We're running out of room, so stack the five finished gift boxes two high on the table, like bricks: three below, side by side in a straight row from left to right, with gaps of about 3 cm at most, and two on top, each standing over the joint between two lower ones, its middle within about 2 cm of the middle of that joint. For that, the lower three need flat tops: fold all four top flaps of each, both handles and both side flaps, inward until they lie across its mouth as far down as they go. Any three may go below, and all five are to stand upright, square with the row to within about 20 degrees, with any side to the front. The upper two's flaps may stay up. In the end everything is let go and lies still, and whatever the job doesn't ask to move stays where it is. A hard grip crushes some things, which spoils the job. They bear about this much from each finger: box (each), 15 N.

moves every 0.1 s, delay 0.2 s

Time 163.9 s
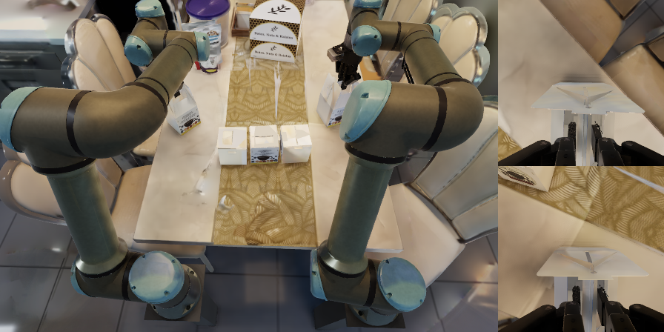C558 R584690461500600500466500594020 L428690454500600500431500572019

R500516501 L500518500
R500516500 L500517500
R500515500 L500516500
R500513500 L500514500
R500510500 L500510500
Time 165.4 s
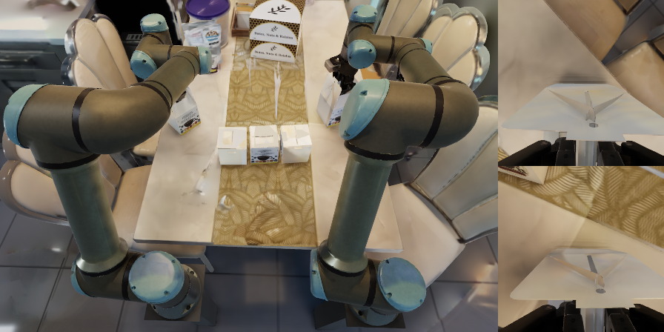C558 R584701461500600500466500594011 L428701454500600500431500572010

R500494500 L500494499
R500488500 L500488500
R500482500 L500482500
R500480501 L500480501
R500480501 L500481500
R500487501 L500487501
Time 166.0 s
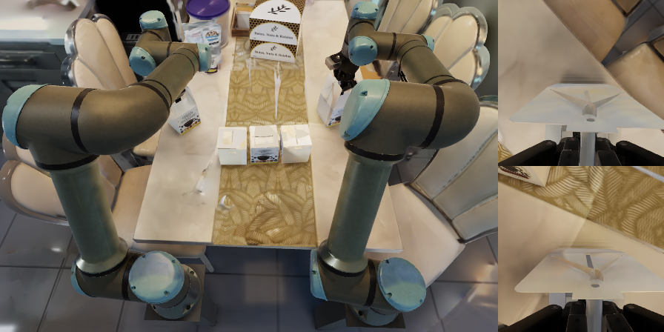C558 R584696461500600499466501594010 L428697454500600499431501572010

R500493500 L500492501
R500497500 L500497501
R500497500 L500497500
R500498500 L500497501
R500498500 L500497501
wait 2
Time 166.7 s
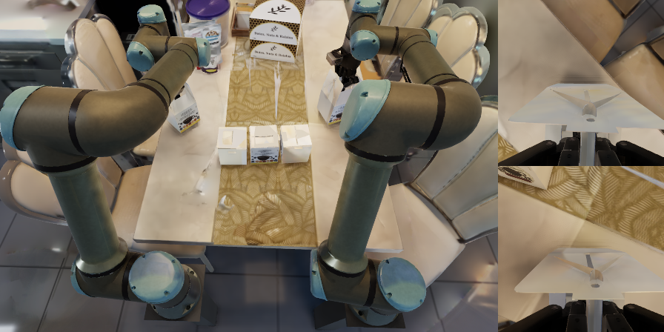C558 R584693461500600500466500594010 L428694454500600500431500572010

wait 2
R488473492500502500500
R466425473500506500500
R456404463501507500500
R470436473501505500500
R491481491
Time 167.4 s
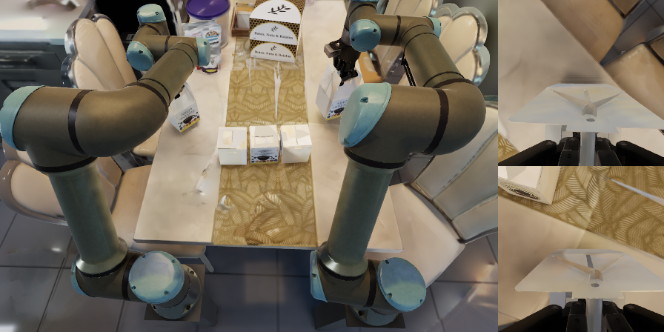C558 R575673454500600500471500596010 L428694454500600500431500572010

hold
hold
hold
hold
hold
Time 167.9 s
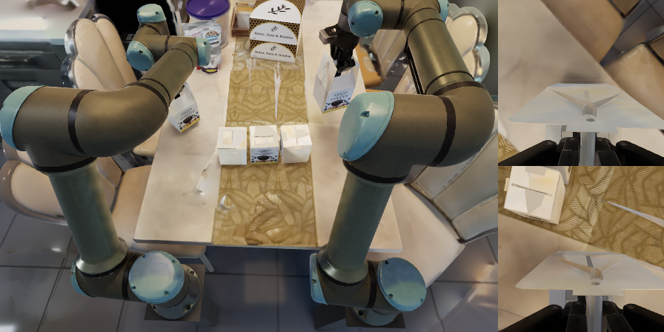C558 R572668452500600500472499596011 L428694454500600500431500572010

R492500496
R472499484500503500500
R446497466500507500500
R425494448500511500500
R416494436500513500500
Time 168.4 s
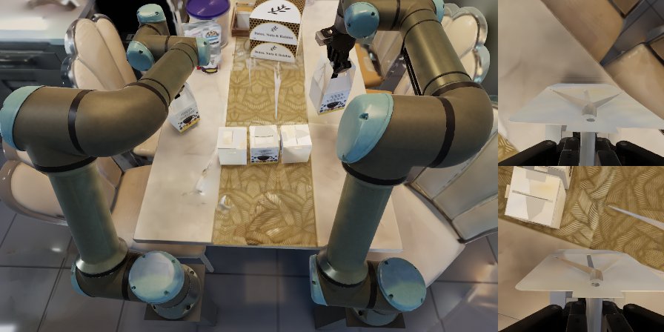C558 R560668445500600500477500597011 L428694454500600500431500572010

R417495428500513500500
R428497429501512500500
R445498438501510500500
R465499458500507500500
R485499481
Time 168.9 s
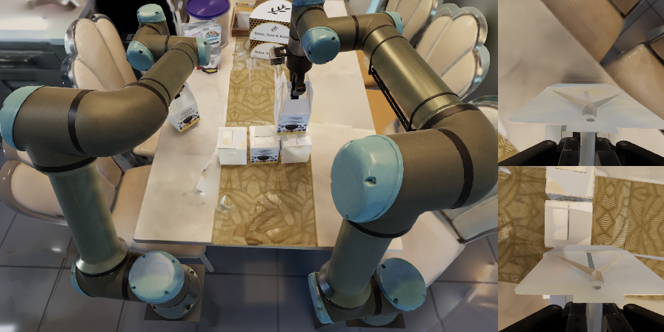C558 R529667419500600500495500600011 L428694454500600500431500572010

R496500495
hold
hold
hold
hold
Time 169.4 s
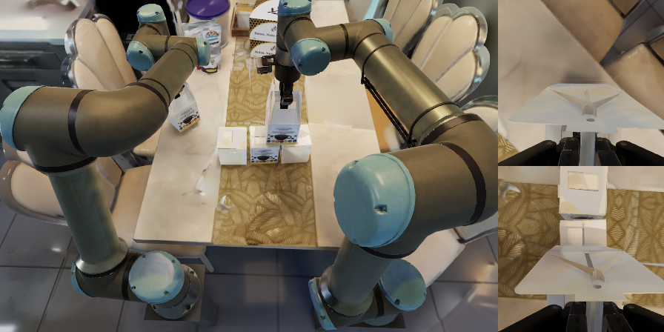C558 R525667414500600499498501600011 L428694454500600500431500572010

hold
R500502500
R501505501
R501507502
R501507502
R501507502
R501507502
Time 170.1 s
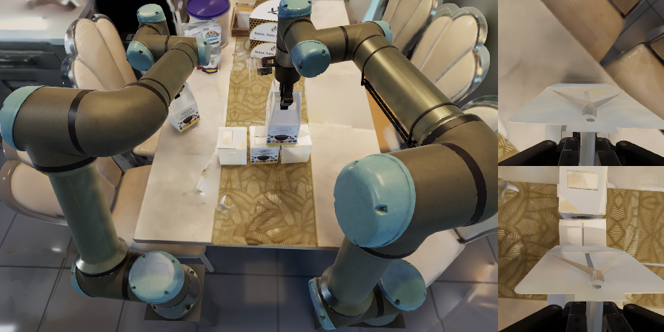C558 R525668415500600500497500600011 L428694454500600500431500572010

R501506502
R501506502
R501505501
R501505501
R501505501
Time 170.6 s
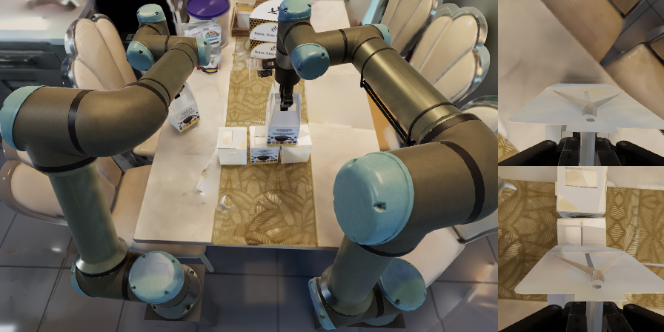C558 R526670415500600500497500600011 L428694454500600500431500572010

R501504502
R501504501
R500504500
R500504500
R500504499
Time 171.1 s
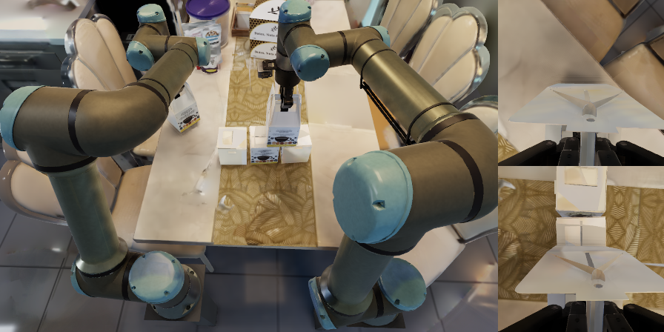C558 R526671416500600500497500600011 L428694454500600500431500572010

R500504499
R499503499
R499501499
R499502498
R499502498
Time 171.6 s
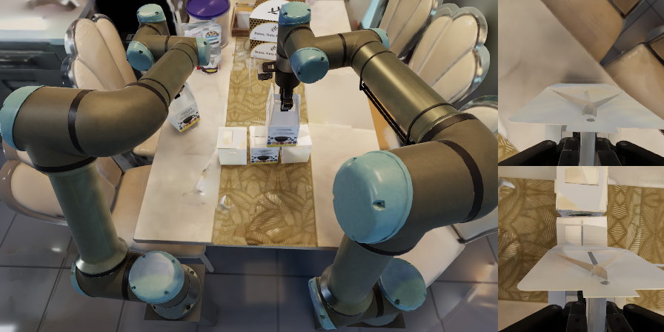C558 R526672415500600500497500600011 L428694454500600500431500572010

R499501499500500500510
R500500500500500500510
R500500500500500500510
hold
hold
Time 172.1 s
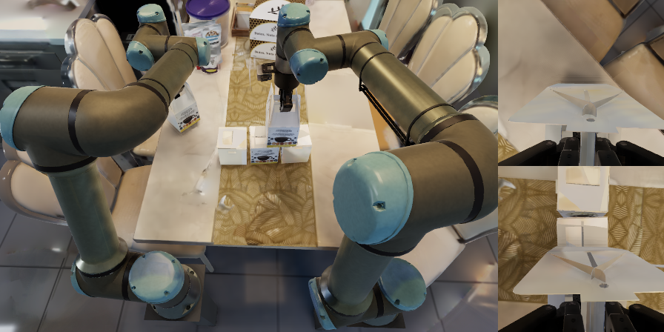C558 R525673415500600500497500600021 L428694454500600500431500572010

hold
R500500502
R500500503
R500500503
hold
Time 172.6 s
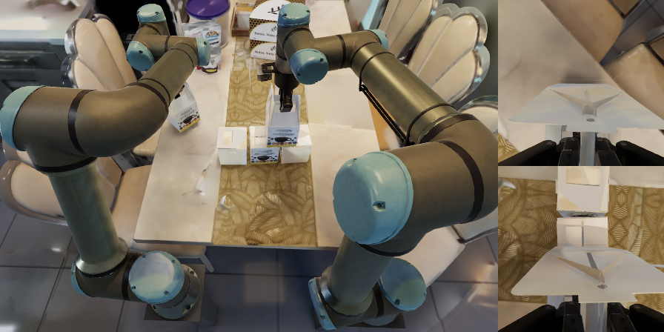C558 R525673415500600500497500600021 L428694454500600500431500572010

R500495501
R500489501
R500484501
R500483500
R500482500
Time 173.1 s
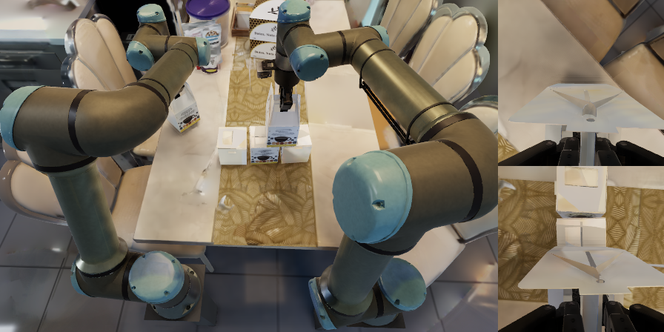C558 R525670416500600499497501600021 L428694454500600500431500572010

R500488500
R500495500
hold
hold
R500493500
